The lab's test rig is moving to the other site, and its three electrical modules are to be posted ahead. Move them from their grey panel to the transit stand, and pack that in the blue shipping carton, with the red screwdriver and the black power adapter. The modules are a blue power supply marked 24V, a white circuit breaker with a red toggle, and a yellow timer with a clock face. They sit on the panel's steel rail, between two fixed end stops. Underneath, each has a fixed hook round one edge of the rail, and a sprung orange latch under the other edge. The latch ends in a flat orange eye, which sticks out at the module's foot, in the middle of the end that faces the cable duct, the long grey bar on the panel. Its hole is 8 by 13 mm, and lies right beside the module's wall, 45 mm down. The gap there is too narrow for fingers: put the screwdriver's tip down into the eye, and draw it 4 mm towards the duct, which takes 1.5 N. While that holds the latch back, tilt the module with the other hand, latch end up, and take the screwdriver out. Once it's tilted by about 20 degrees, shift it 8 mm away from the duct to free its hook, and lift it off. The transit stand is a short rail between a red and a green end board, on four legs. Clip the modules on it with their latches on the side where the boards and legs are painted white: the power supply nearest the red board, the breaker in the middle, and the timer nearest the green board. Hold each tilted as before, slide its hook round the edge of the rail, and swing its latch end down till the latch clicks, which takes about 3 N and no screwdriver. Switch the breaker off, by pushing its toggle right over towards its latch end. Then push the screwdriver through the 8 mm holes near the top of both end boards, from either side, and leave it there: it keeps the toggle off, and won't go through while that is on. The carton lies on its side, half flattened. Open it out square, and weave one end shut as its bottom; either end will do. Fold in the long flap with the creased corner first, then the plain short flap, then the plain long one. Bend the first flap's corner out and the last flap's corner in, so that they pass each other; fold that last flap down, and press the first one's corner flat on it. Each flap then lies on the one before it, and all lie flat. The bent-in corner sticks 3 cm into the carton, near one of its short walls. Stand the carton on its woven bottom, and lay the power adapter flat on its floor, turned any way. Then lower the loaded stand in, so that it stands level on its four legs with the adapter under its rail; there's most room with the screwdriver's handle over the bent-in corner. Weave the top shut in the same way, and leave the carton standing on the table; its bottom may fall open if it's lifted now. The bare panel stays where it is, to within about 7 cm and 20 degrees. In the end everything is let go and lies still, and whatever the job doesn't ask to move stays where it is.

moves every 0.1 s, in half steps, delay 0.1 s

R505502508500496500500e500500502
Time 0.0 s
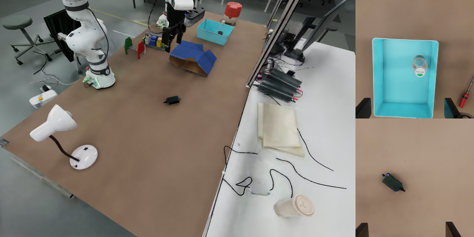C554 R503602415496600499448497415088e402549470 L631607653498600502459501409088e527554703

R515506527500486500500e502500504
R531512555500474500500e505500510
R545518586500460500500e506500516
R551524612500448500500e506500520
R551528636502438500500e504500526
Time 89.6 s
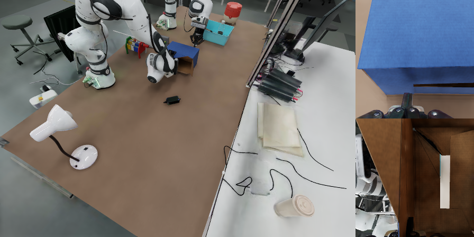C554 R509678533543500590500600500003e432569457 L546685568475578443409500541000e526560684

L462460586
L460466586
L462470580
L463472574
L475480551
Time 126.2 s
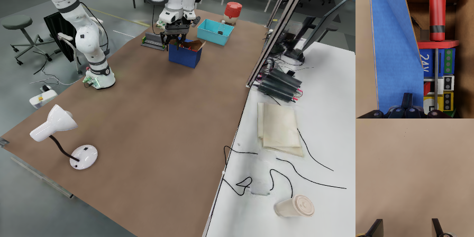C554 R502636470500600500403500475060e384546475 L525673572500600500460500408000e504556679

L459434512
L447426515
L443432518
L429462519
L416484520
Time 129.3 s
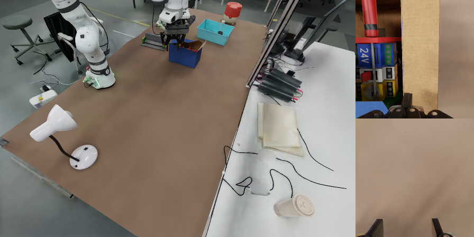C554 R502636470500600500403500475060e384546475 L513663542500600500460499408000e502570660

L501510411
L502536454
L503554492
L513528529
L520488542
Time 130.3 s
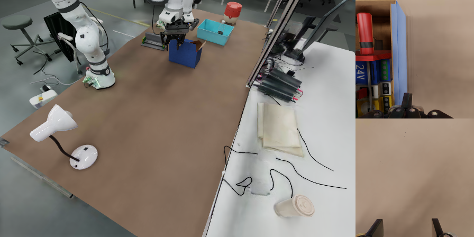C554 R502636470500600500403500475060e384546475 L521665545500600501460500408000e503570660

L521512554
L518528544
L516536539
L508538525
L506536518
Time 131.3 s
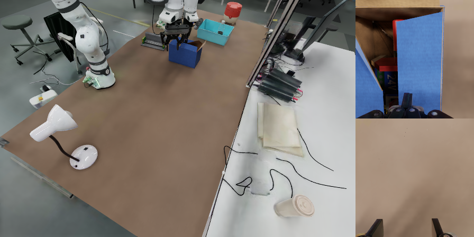C554 R502636470500600500403500475060e384546475 L531669555500600500460500408000e505564666

L568502493
L568520495
L568514495
L559506502
L547506508
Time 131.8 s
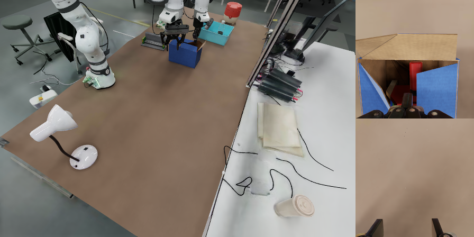C554 R502636470500600500403500475060e384546475 L550669555500600500460500408000e511567664

L522498520
L503494532
L494490541
L496492541
L499496532
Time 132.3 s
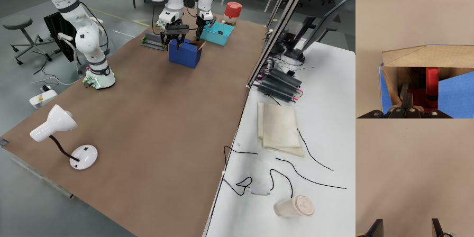C554 R502636470500600500403500475060e384546475 L553667561499600500460500408000e511565667

L499498526
L500500516
L501500506
hold
hold
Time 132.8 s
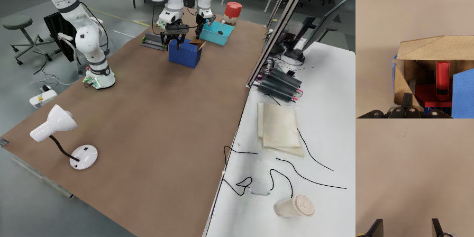C554 R502636470500600500403500475060e384546475 L552667565499600500460500408000e510562671

hold
L501490494
L503478488
L508456477
L513446473
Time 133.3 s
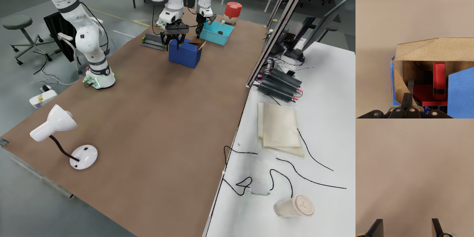C554 R502636470500600500403500475060e384546475 L553662563500600500460500408000e511563669

L546462473
L576488479
L599506480
L594502479
L557520482
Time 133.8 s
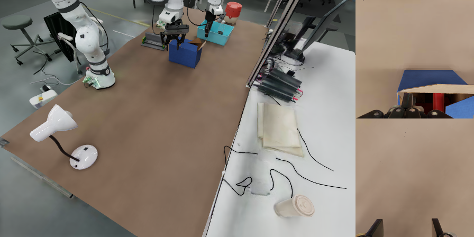C554 R502636470500600500403500475060e384546475 L570658558500600500460500408000e516569664

L527544489
L492542501
L478518506
L465494513
L463492514
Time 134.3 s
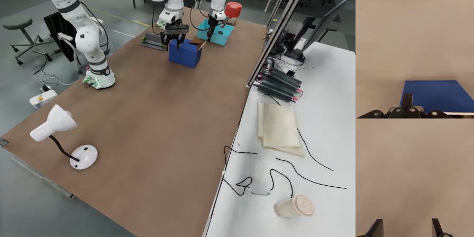C554 R502636470500600500403500475060e384546475 L573665557499600501460500409000e519573660

L463494512
L463494510
L464502503
L466510499
L471514495
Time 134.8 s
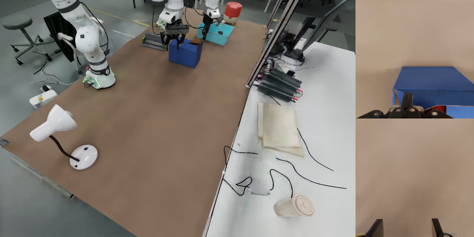C554 R502636470500600500403500475059e384546475 L563664559499600500460500408000e514568664

L475514492
L494498497
L506484501
L523466506
L531452513
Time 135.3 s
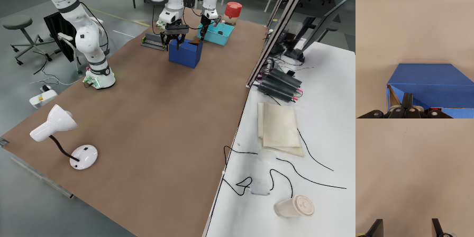C554 R502636470500600500403500475059e384546475 L561663558500600500460500408000e513568664

L527460511
L517472506
L506490501
L502496500
hold
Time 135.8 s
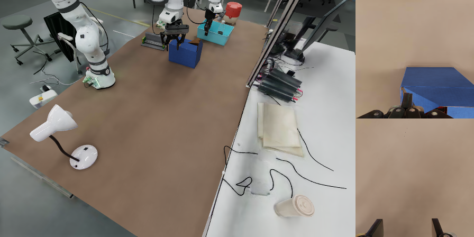C554 R502636470500600500403500475059e384546475 L567656560500600500460500408000e515567665

hold
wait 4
L497500490500502500500
L494500478
L485502451
L479504430
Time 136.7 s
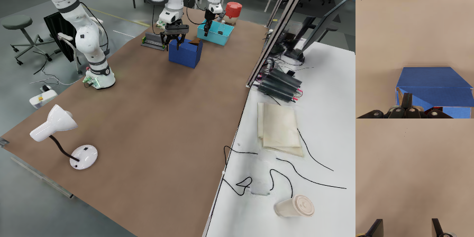C554 R502636470500600500403500475059e384546475 L566656556500600500459500409000e515570663

L477516426
L482526437
L485536473
L484542498
L468526517
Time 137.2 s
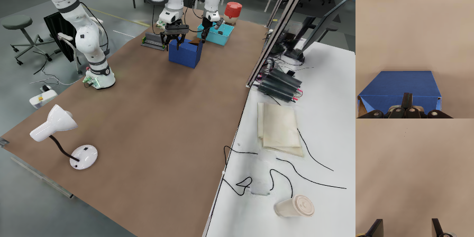C554 R502636470500600500403500475059e384546475 L560663543499600501459500409000e516581653

L456508522
L450504525
L458518524
L469536517
L475538514
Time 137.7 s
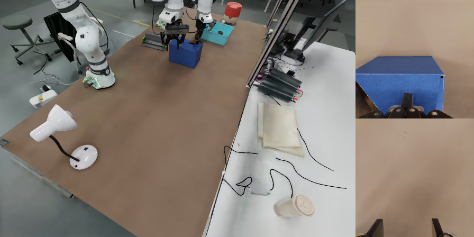C554 R502636470500600500403500475059e384546475 L549669548499600500459500409000e511574657

L483534512
L487532509
L497502508
L501478512
L506440525
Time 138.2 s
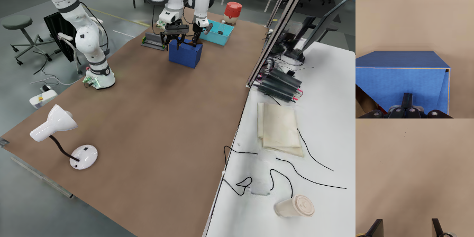C554 R502636470500600500403500475059e384546475 L547673550499600500459500409000e509572659

L509420535
L514434559
L516462579
L517500593
L517510593
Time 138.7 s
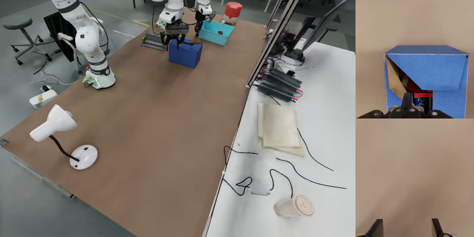C554 R502636470500600500403500475059e384546475 L551659565499600501459500409000e508562670

L509538553
L501560514
L500546476
L501514464
L504486459
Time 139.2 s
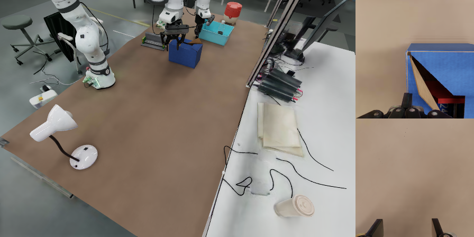C554 R502636470500600500403500475059e384546475 L552668569500600500459500409000e508560672

L500494462
L500514460
L500518462
L501522470
L501526474
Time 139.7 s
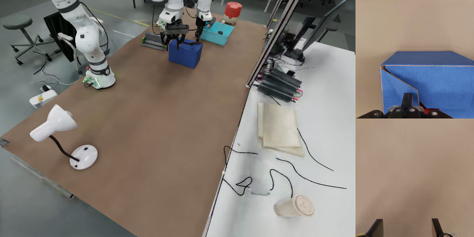C554 R502636470500600500403500475059e384546475 L552670560500600500459500409000e509565666

L500528484
L501526490
L502514496
L500506498
hold
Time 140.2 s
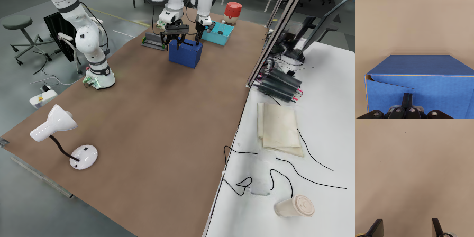C554 R502636470500600500403500475059e384546475 L553675557500600501459500409000e510568662

hold
L496494504
L495484509
L486456521
L479436532
L465422536
L459426530
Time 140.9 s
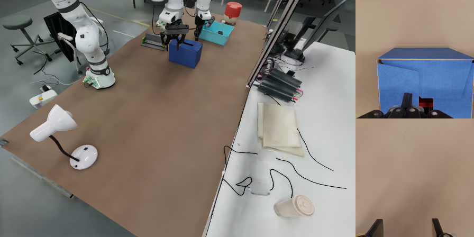C554 R502636470500600500403500475059e384546475 L549665561499600500459500409000e508564668

L448430519500500498540
L441432512500500498540
L436434508500498498540
L436434508502498500540
L444438507502500500540
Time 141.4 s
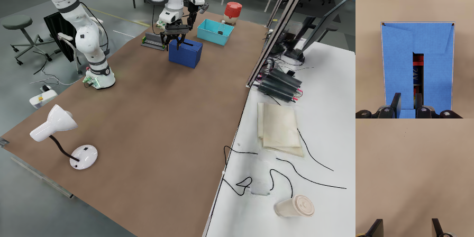C554 R502636470500600500403500475059e384546475 L532645564499600499459499409031e503556678

L448442507502500498540
L466462505500500498540
L478476504500500500538
L496492502500498500528
L498498502500498500519
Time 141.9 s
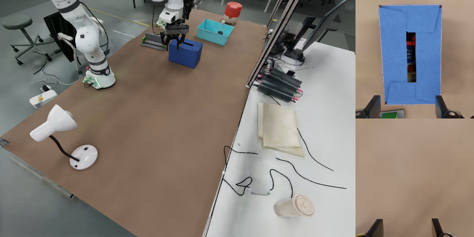C554 R502636470500600500403500475059e384546475 L524636565500600500459499409073e501554682

L498500502500500500509
hold
hold
hold
hold
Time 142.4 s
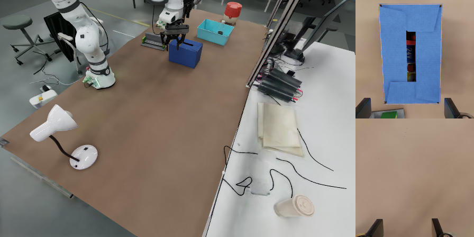C554 R502636470500600500403500475059e384546475 L524636565500600500459500409088e501554682

hold
hold
hold
hold
hold
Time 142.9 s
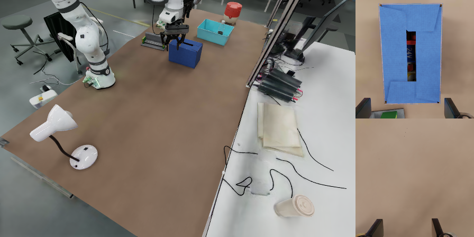C554 R502636470500600500403500475059e384546475 L524636565500600500459499409088e501554682

hold
hold
hold
hold
hold
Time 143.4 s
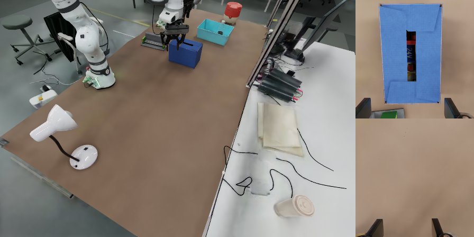C554 R502636470500600500403500475059e384546475 L524636565500600500459499409088e501554682

done
